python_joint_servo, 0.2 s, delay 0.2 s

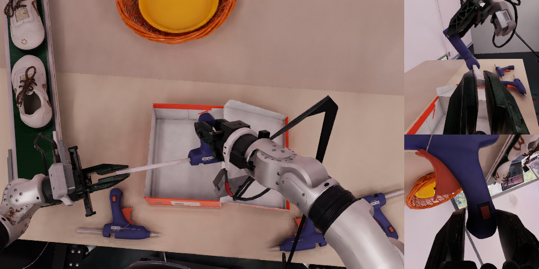R joints -128 -64 115 -10 -27 -19 7, 336 -2 281, 50 62 -60, -42 78 46, 28. L joints -48 94 -86 -8 -86 -59 -49, 241 125 258, 36 -93 9, -92 -37 -13, 6. Camera 78 -32 1002, 32 5 -95, 14 -99 0
right.servo_j([-2.240, -1.126, 2.010, -0.168, -0.471, -0.332, 0.124])
right.gripper.move(0.028)
left.servo_j([-0.839, 1.649, -1.506, -0.147, -1.495, -1.024, -0.862])
left.gripper.move(0.006)

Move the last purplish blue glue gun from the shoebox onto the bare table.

right.servo_j([-2.242, -1.123, 2.006, -0.172, -0.469, -0.331, 0.127])
right.gripper.move(0.000)
left.servo_j([-0.828, 1.606, -1.519, -0.140, -1.430, -1.054, -0.781])
left.gripper.move(0.000)
